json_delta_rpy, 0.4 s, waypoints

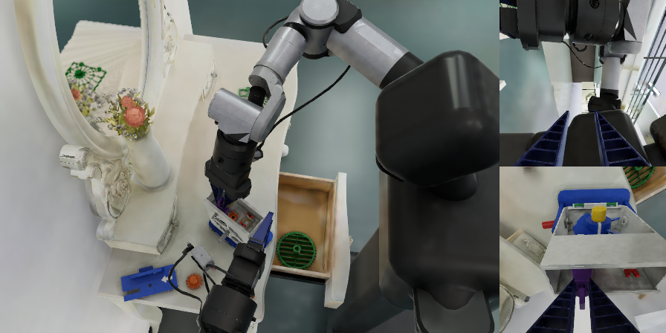R 407 -69 204, 14 19 -97, -85 52 -2, 18. L 287 28 375, -22 -98 0, 0 0 100, 36. Camera 280 334 1124, 7 -49 -87, -99 -14 0

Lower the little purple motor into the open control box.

{"right": {"position": {"x": -1.7, "y": -3.2, "z": -0.4}, "rotation": {"roll": 0.5, "pitch": -0.5, "yaw": 0.0}, "grip": 0.00}, "left": {"position": {"x": 0.0, "y": 0.1, "z": -0.1}, "rotation": {"roll": 0.0, "pitch": 0.1, "yaw": 0.0}}}
